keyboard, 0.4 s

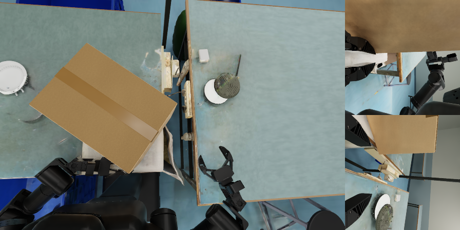R 243 699 -33, -37 26 89, 92 -4 39, 94. L -109 799 -127, 96 25 -12, -12 -1 -99, 18. Camera 857, 11 98 16, 99 -11 0

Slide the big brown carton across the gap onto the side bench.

L> d5 w2 q1 z2
